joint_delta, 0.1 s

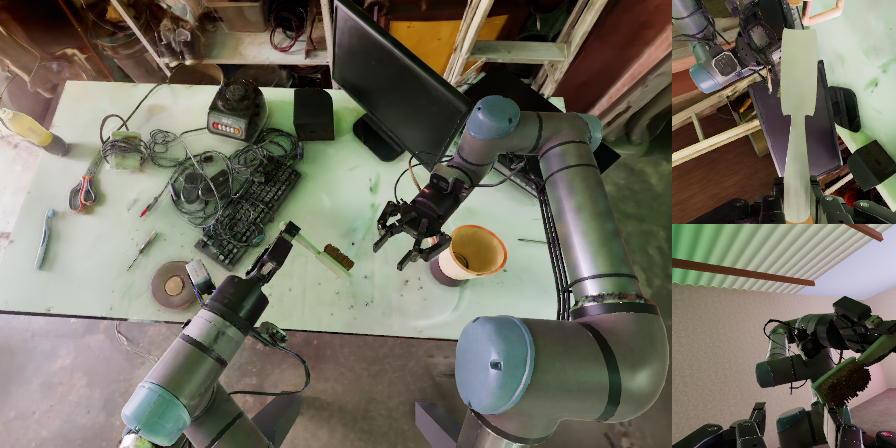R joints 90 -46 55 2 -52 7, 459 -9 353, -77 62 15, 58 78 -24, 50. L joints 50 -115 140 -188 -74 -70, 475 166 407, 88 -39 -29, -7 48 -87, 22. Camera 321 58 948, 31 5 -95, 6 -100 -3

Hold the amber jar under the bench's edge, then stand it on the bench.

R496492474431454418499 L467492486603564407478
